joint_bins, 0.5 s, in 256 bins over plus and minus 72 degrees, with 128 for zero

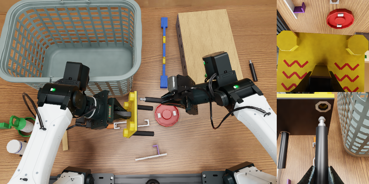R joints 19 77 55 -38 -55 -54, 237 -25 216, 1 87 -49, 100 -2 -2, 14. L joints -8 72 61 -72 44 -101, 196 104 211, -3 -70 -71, 100 1 -5, 17. Camera 21 35 895, 34 3 -94, -2 -100 -4

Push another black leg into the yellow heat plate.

128 128 128 128 129 128 0 128 128 128 128 128 128 0
